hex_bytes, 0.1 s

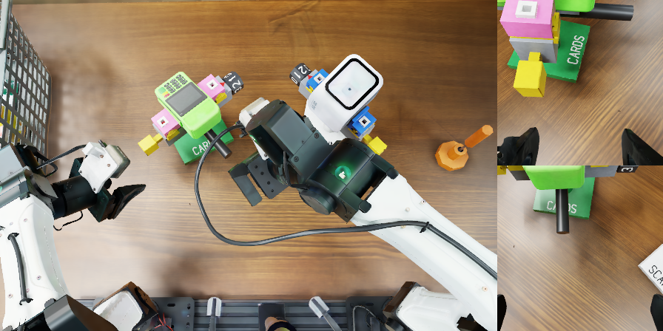R 21 668 229, -31 86 41, 79 -1 61, 102. L -233 754 219, 58 66 47, 66 -4 -75, 56. Camera 906, -1 95 30, 100 1 0

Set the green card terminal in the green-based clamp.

8007FB8038008008000098048187E9800800800732
